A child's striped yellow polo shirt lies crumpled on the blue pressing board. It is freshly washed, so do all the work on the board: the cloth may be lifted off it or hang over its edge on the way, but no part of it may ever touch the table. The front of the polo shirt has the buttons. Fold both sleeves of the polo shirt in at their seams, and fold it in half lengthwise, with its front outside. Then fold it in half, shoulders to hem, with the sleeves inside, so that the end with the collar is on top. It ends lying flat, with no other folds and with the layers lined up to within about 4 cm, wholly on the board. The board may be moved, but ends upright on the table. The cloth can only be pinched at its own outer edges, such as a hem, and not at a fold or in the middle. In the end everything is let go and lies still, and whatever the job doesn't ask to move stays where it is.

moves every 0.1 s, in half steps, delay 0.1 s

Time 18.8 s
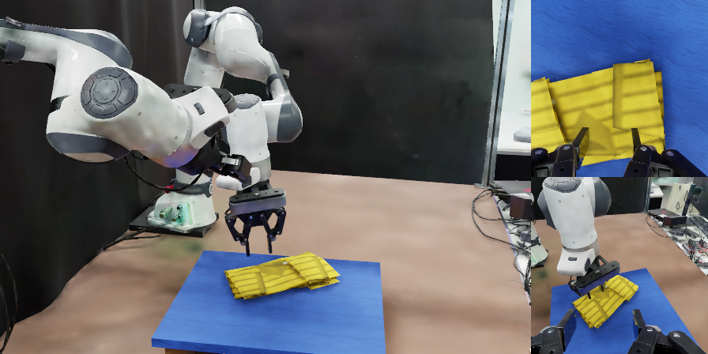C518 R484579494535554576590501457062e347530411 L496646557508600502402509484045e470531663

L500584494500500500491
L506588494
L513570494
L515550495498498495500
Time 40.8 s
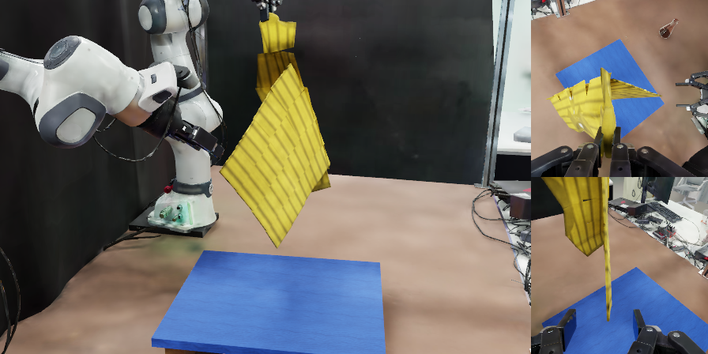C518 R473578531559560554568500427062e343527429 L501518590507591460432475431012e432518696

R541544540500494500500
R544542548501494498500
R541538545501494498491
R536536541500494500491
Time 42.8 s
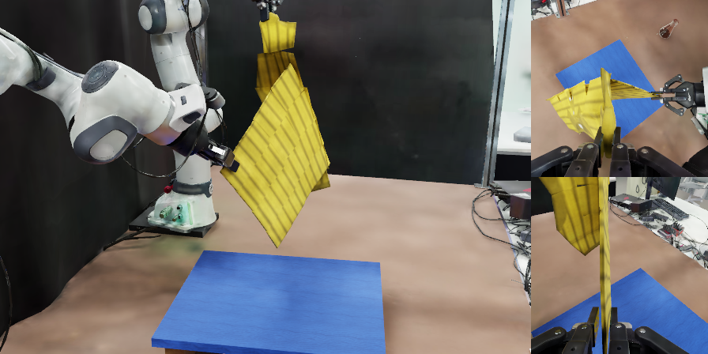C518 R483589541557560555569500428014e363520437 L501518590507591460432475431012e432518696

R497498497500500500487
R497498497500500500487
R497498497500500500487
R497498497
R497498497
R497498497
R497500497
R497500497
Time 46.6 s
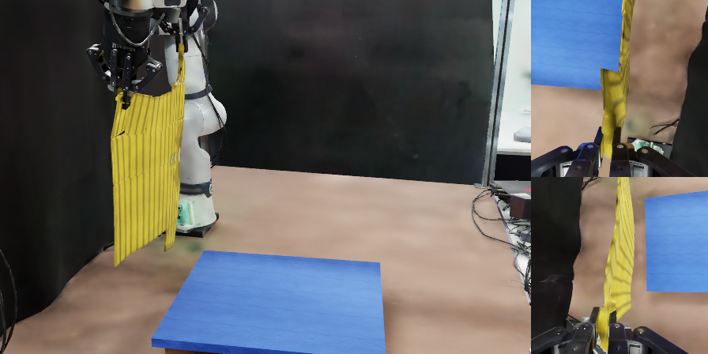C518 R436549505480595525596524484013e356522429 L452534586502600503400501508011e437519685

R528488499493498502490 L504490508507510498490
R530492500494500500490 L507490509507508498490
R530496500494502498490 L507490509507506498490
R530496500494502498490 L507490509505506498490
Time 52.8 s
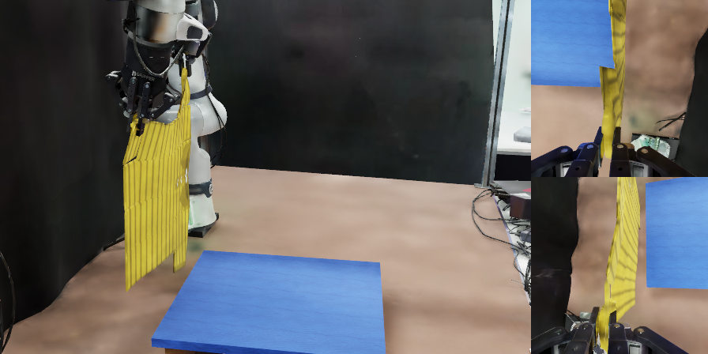C518 R442564505473594520594530484013e362520431 L455550584502599511401501513011e437519685

R606588477507496515490 L615590493501508503490
R620578480505496515490 L627580489502510501490
R628574481504496512490 L633576486500510500490
R633570484504496512490 L635576481501512498490
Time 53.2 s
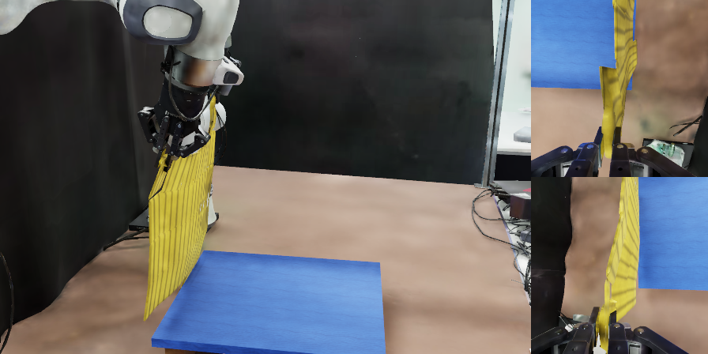C518 R455578501467592523591537484013e371519435 L472564583501599511401500513011e438519685

R634568487503494510490 L632582476503512499490
R634570487503494510490 L629586472503514499490
R630576488503494510490 L626592469502514501490
R628580487503494510490 L624596468502514501490
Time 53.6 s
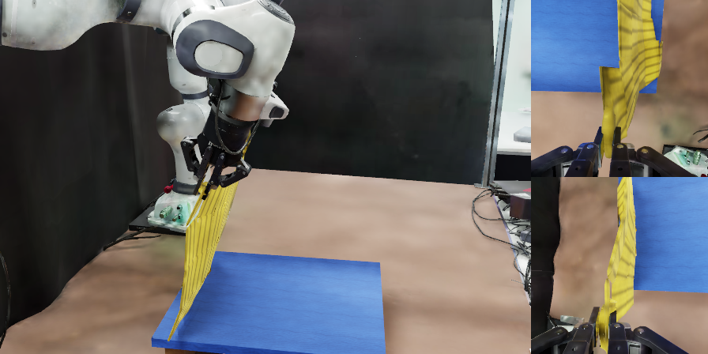C518 R470589499463590523590541484013e384519442 L490574581502599510401500514011e444519683

R626584486503494510490 L622600468502514501490
R626586486504494508490 L620602467503514499490
R624588486504494508490 L619604466503514499490
R624588486502496507490 L617606466502514501490
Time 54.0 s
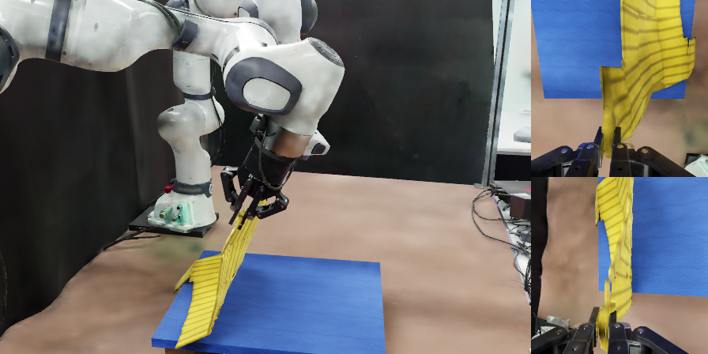C518 R488604496459588524588545484013e403524449 L511590578502600510401500516011e455522677

R622590487502496505490 L615610465502516501490
R622594487502494505490 L615610463502516501490
R620596486502494505490 L615610459502514501490
R618598485502494505490 L614612456501514503490
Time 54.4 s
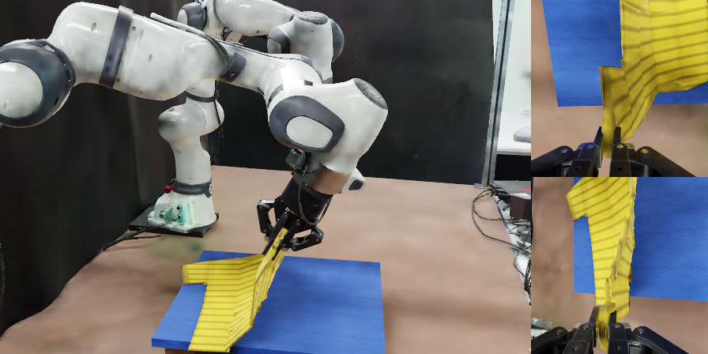C518 R501617494457587524587547484013e417531454 L526604576502600509402501519011e464525673

R615600487503494503490 L614614454501514503490
R614602486502494501490 L614618454501514503490
R610602489501494496490 L613622454499514502490
R608602490502494490490 L609626452499514502490
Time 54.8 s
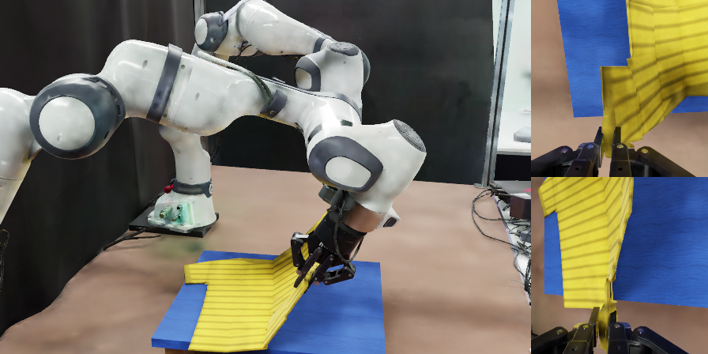C518 R516632492456586524586548484013e432543457 L543620573502600508402500521011e476532667

R596594492502494488490 L597618454500514500490
R586584493502494488490 L586608457502512501490
R565560496502494490490 L563582461502512501490
R552542498501494492490 L546562466502512501490
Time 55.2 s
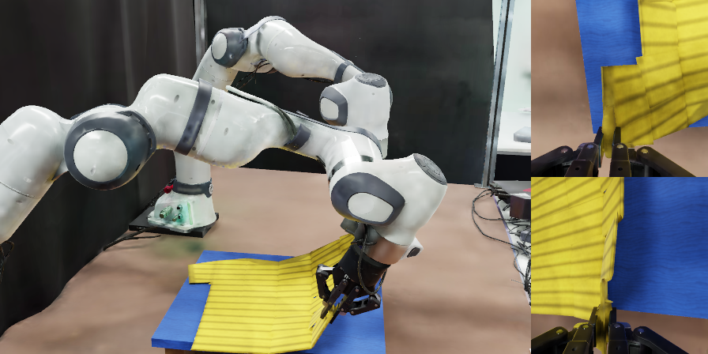C518 R529649490461589523588544483013e442555458 L559638570501600506403500524011e488544661

R535520498502494494490 L528538470503510499490
R524508498503494497490 L516522474503510497490
R516500497503494497490 L506514479503510497490
R514498497503494497490 L500512481505510498490
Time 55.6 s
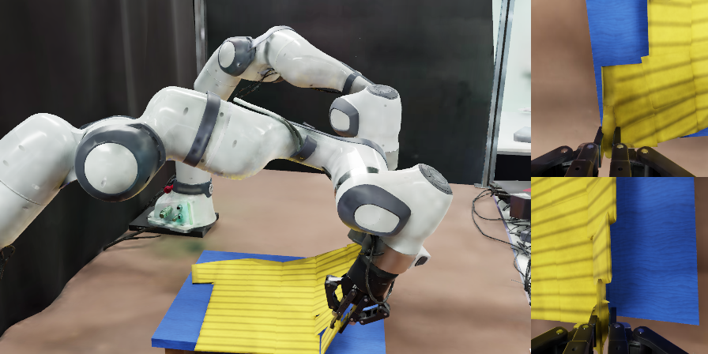C518 R533653490463590523590541483013e445559458 L563643568501600505403499524011e492549658

R511500498503494499490 L500514483505510498490
R510500497503494499490 L498514482505510498490
R508502496 L497514484504508499490
R503502497 L498512489504504499490
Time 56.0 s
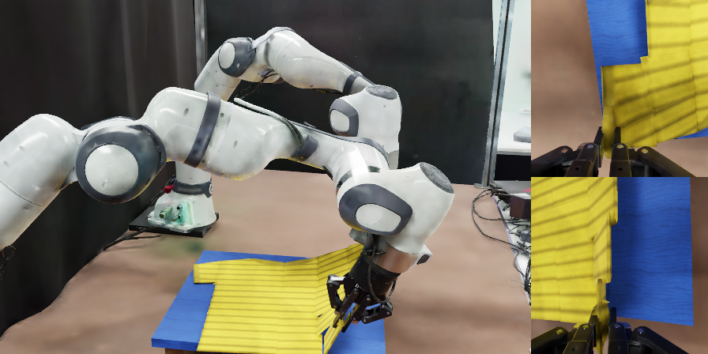C518 R534652490464590523590540485013e445559458 L564643567502600505403500526011e492549658

L499506497
R496500499 L501500504
R494498498 L502496507
R494496498 L502494507
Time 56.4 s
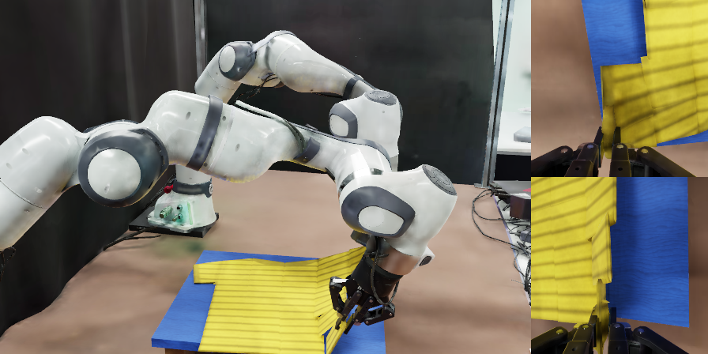C518 R535653490464590524591540486013e446561458 L563645565502600507404500528011e492552656

R494496498 L499496504
R497498497 L497498503
R497500497 L495500502
L495500502
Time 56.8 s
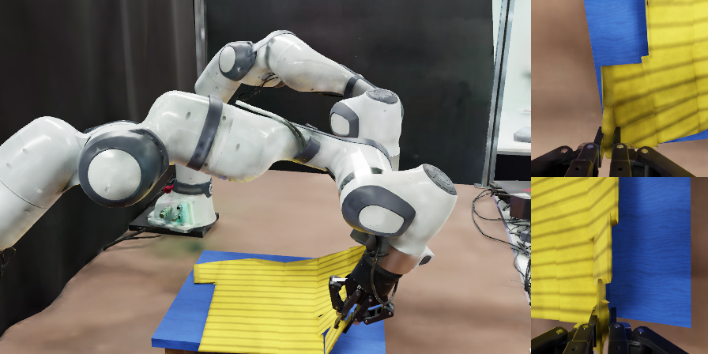C518 R535653490463590523590541487013e446561458 L564644566502600507404500528011e492552656

L495500502
L495500502
L497500503
L497500503
L497500503
L497500503
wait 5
R498500499500500500522 L499498502499500497490
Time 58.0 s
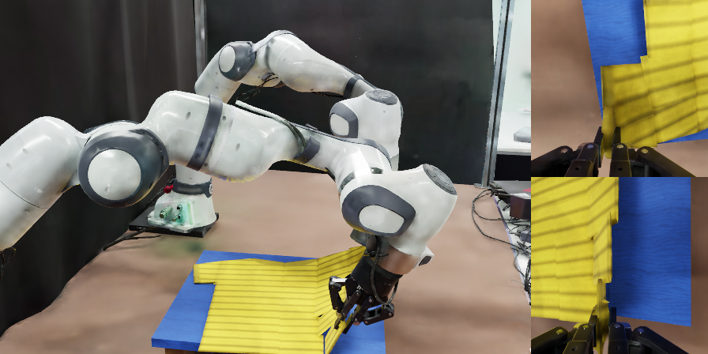C518 R535653490463590523590541487013e446561458 L563645566502600508404500528011e492552656

R498500499500500500522 L498500499
R501494498500500500521 L498502499496500492490
R503488499500500500512 L501504498496500488490
R501470504503502497516 L500504500495500483490
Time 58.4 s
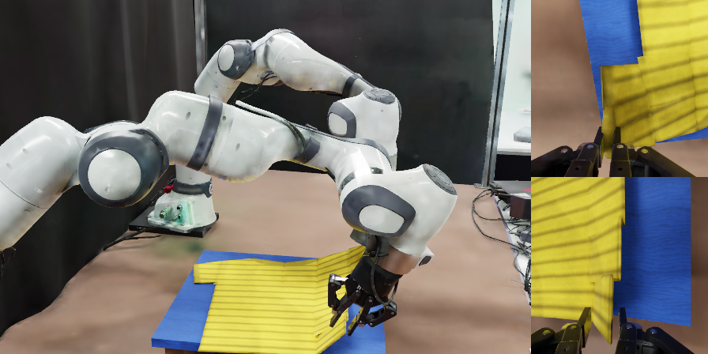C518 R535653490463590523590541487032e446561458 L562644566502600508404500529011e492551656

R500450513507502492513 L499504502496500482490
R476460542517504483509 L499502504496498482490
R468472548517506483500 L499502504498498487490
R440494576526506475500 L501502504498498487490
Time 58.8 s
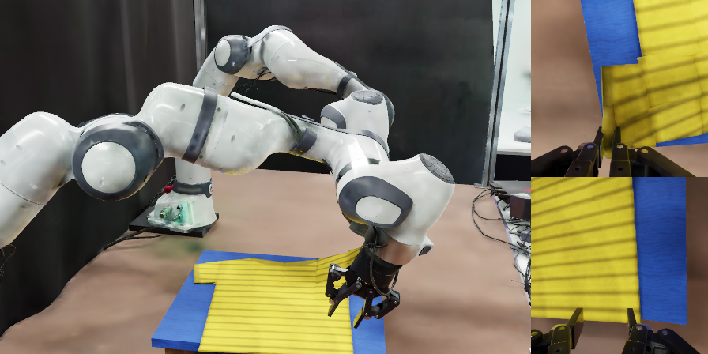C518 R536649491466591524591538487048e444558457 L562645566509599505405507530011e489547658

R414514601533508467500 L502502501497498484490
R392528621540510459500 L503502499496498482490
R372534624544512456500 L501502498496498482490
R356538616542512456500 L499502497496498482490
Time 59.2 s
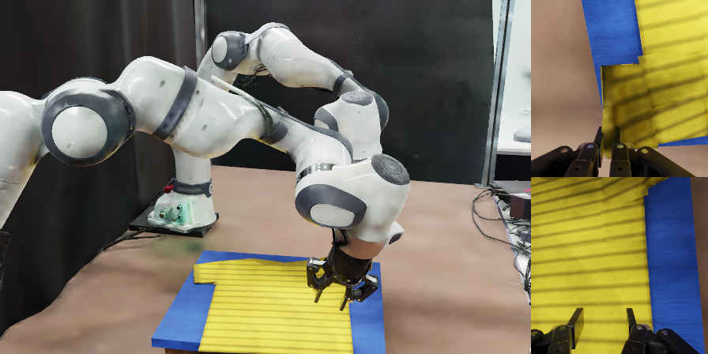C518 R529650509483589542597524489047e433543458 L562646567515599504406513531011e487544659

R356544597537512458500 L497500497496498482490
R373542581532512458500 L497500497494498481490
R410536548522510470500 L498500495495498479490
R446532521513508477500 L498500495495498479490
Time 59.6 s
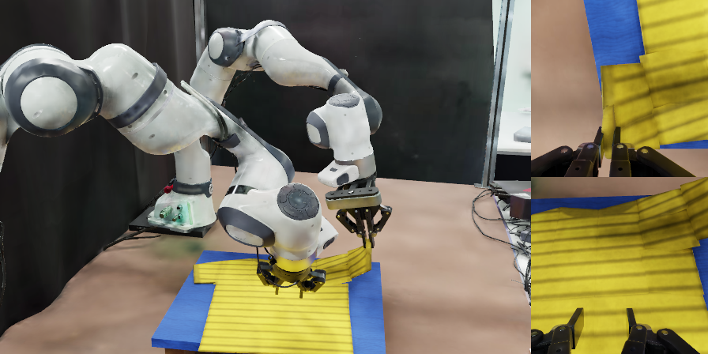C518 R512656527499580559599509489047e421534458 L561646567521598503407519531011e485542660

R480526497505506485500 L498500495496498482490
R502522488502506490500 L496500494496498482490
R513518488500506494500 L494498494495498479490
R517518489502506494500 L491496495494498476490
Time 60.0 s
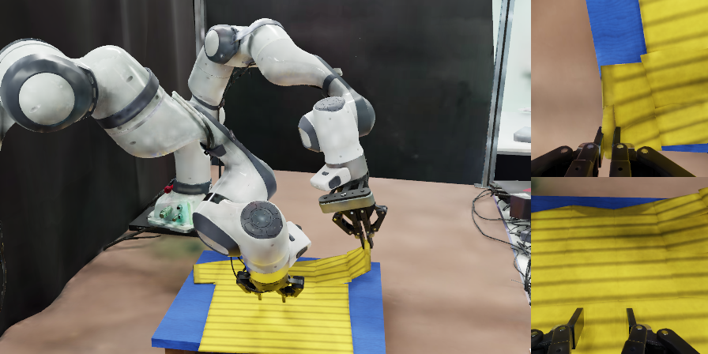C518 R503661531506577563599502488047e418532459 L560647567529596502409527530011e483540661

R517518493502506494500 L467482497493496461490
R517520493501504496500 L442470500491494448490
R517518493499504496500 L411466504490492439490
R518514496499504496500 L385468507488490438490
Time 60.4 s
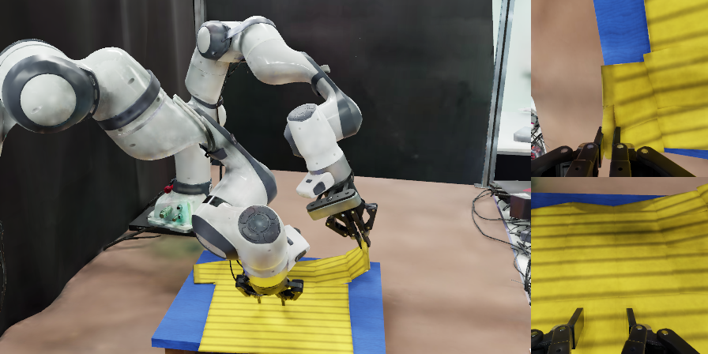C518 R503662530507577564599502487047e419532459 L558646568547588501415545529011e476536661

R520510497499506496500 L381482510486490446490
R520508497501506496500 L390496515485488452490
R520506497501506496500 L417520517485486458490
R520506497501504496500 L438538512485486465490
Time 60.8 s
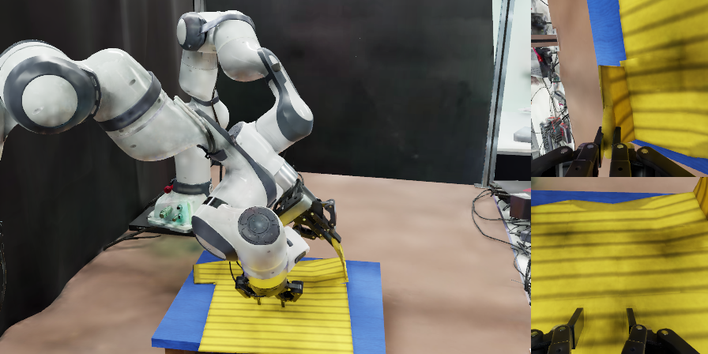C518 R503663530507577563599502487047e419533459 L540645569569572500430567523011e465530662

R518506498 L463544502486488474490
R515504501 L479544493488490481490
R512502502 L495530483490494488523
R509502503 L504520478492496493523
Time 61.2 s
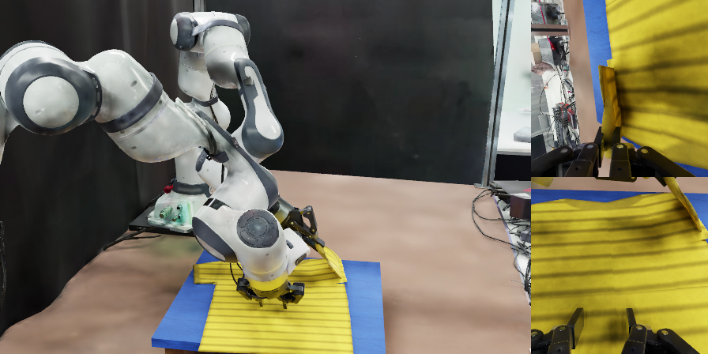C518 R504664530509577564599501486047e419533459 L533650573578563501438577516012e461530660

R508502503 L505510474493498495523
R506502502 L505504474495500496513
R504502501 L504502472495502496500
L502502471495502496500
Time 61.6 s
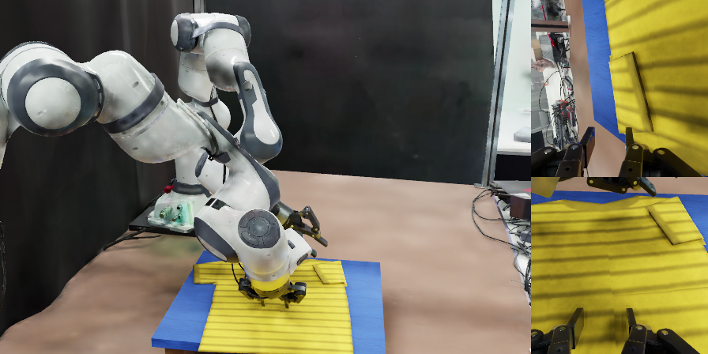C518 R505664530509576564599500485047e420533459 L533652574578562502438577514034e462531659

L501504473
L502506477
L503506486
L503504492
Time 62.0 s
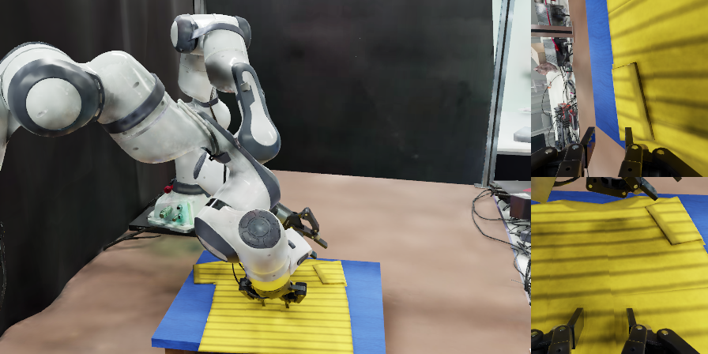C518 R505664530509576564599500485047e420533459 L533652571579561500439579513034e462532657

hold
hold
L490482503500500500513
L478470503500500500513
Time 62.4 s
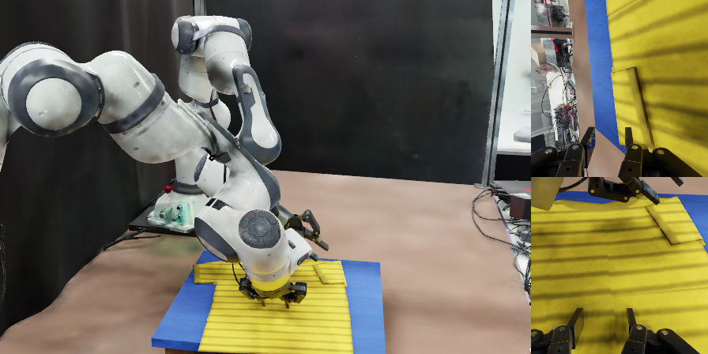C518 R505664530509576564599500485047e420534459 L534653570579561500440579513035e462532656

L438446505499498508509
L401426509500498519500
L359434515497494544500
L331448526496494563500
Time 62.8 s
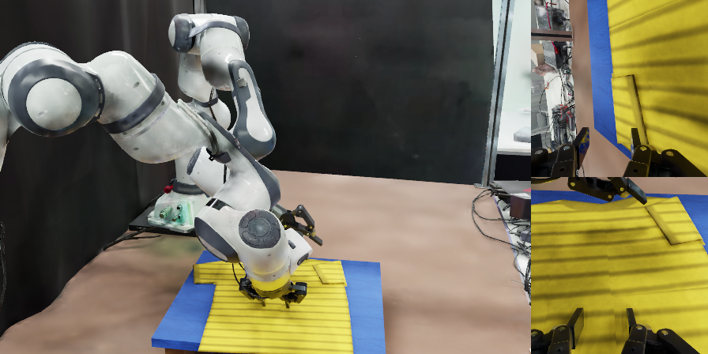C518 R505664530509576564599500485047e420534459 L526649567576565500436576510046e460530659

L318468532495494577500
L316482531493494585500
L319490530491494588500
L322494527491492588500
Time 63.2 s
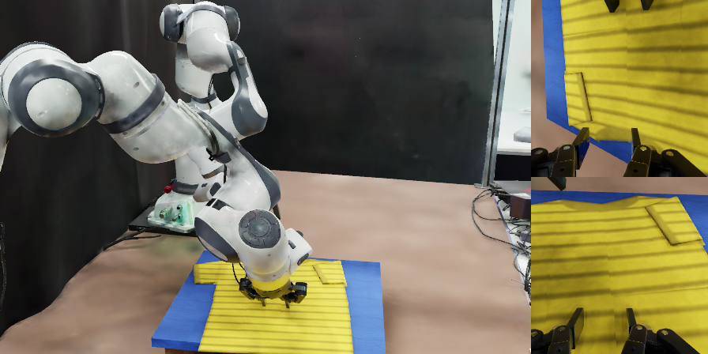C518 R505664530509576564599500485047e420534459 L499645568548588503412548503046e453525667

L328494523490492586500
L334494518492492582500
L375494516493496561500
L415492516493498542500
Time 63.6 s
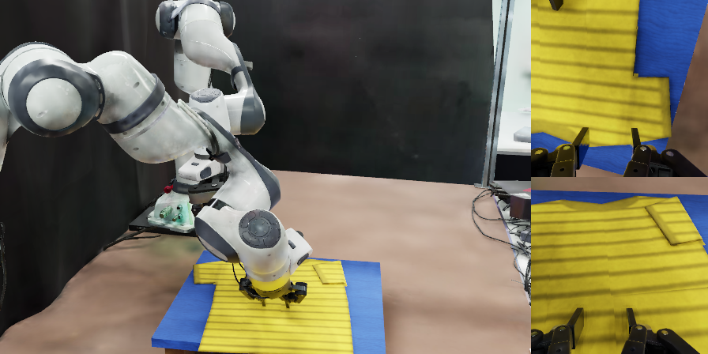C518 R505664530509576564599500485047e420534459 L476645569510599502401510496046e450522672

L458490517496500524500
L479488518497500514500
L492486516497502508500
L496486518
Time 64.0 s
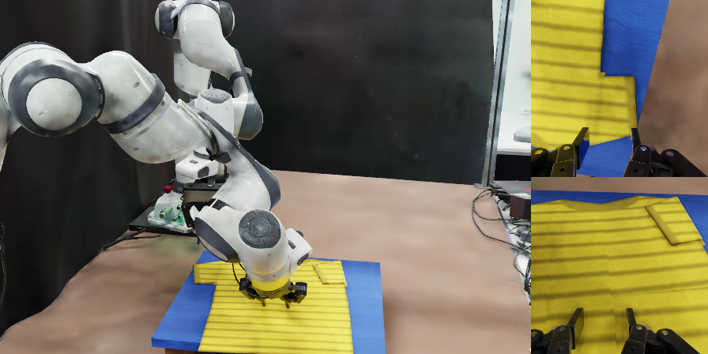C518 R505664530509576564599500485047e420534459 L466646570493600501400493494046e450522672

L496486516
L496486516
L498486516
L500488513
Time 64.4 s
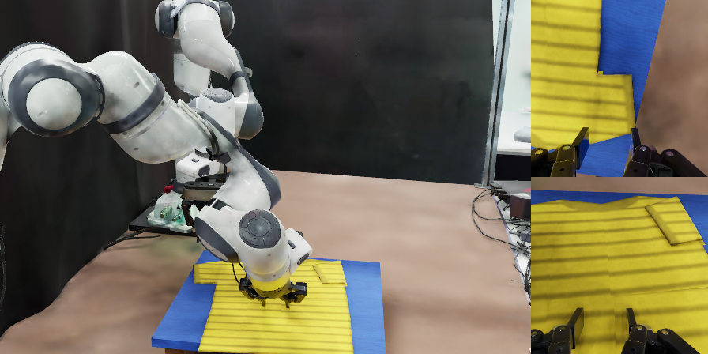C518 R505664530509576564599500485047e420534459 L465645570491600500401491495046e449522673

L499492508
L499498504
hold
L499504497
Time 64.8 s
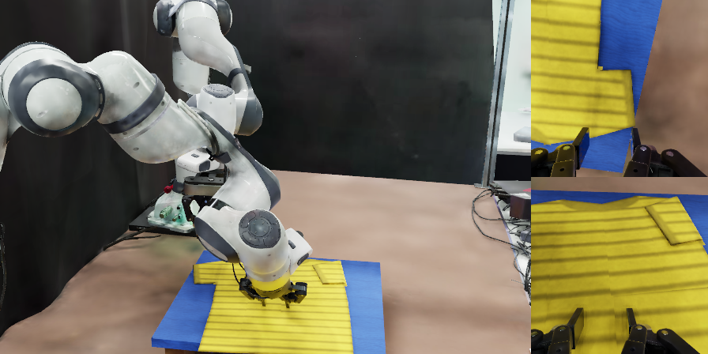C518 R505664530509576564599500485047e420534459 L465644572491600500400491495046e448521676

L499504496
L500502494
L500502494
L500502494
L500502494
L500502494
L500502494
L500502494
L500502494
L500502494
L500502494
L502502494
L501500496
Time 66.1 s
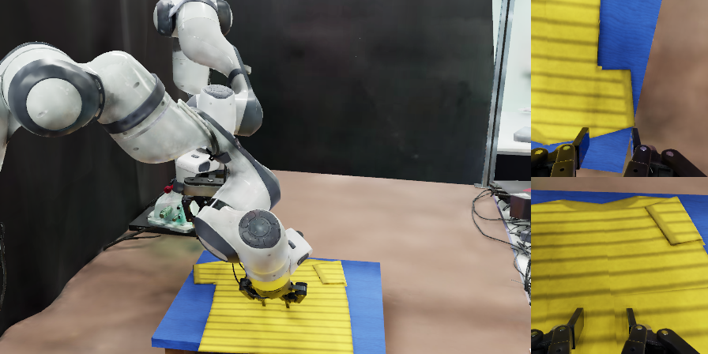C518 R505664530509577564599500485047e420534459 L465644572491600500401491495046e448521675

hold
hold
hold
hold
L487524489501492498488
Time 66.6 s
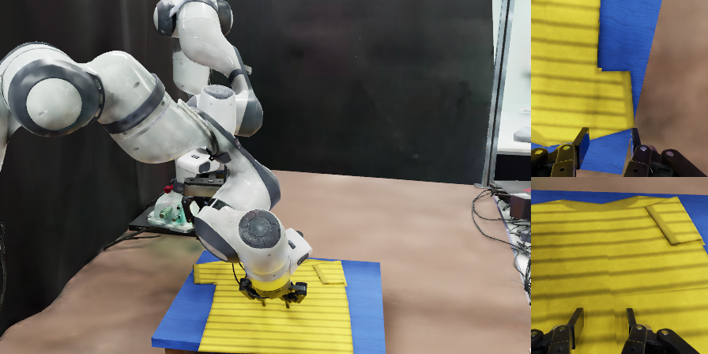C518 R505664530509577564599500485047e420534459 L465644571491600500401491495046e448522675

L475548476501486498488
L461574460501480498491
L451594453501478498500
L461584460501484498500
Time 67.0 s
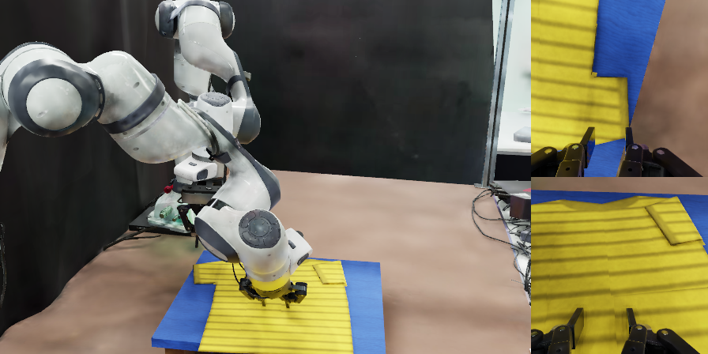C518 R505664530509577564599500485047e420534459 L462650569490600499401490489034e450523671

L476566472501490498500
L492550482
L500538489
L501530492
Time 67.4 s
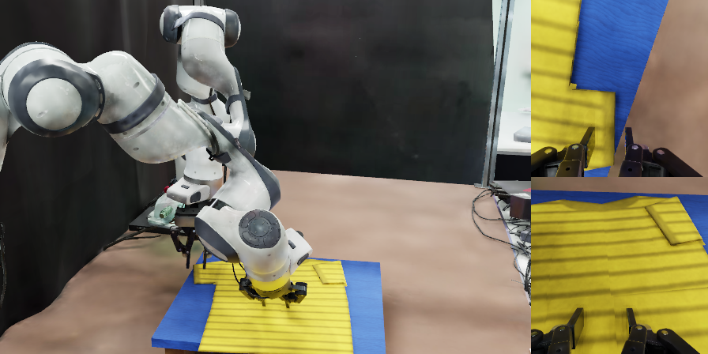C518 R505664530509577564599500485047e420534459 L457660565489599499402489484034e454526664

L502528494
L502518494
L501512496
L503506497500500494465
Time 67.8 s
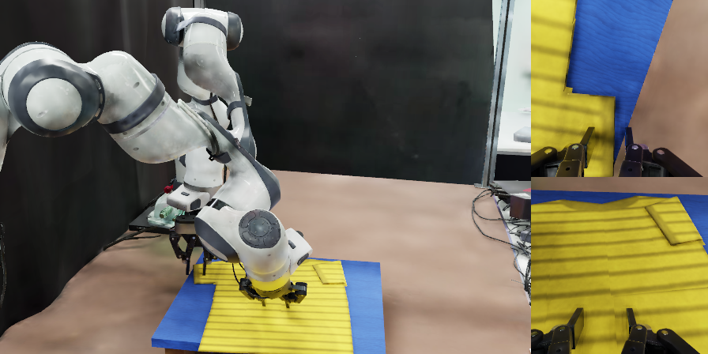C518 R505664530509577564599500485047e420534459 L457664565489599499402489484034e456528661

L503504497500500494465
L501504496499500496468
L498506499499500496479
L499506497499500496488
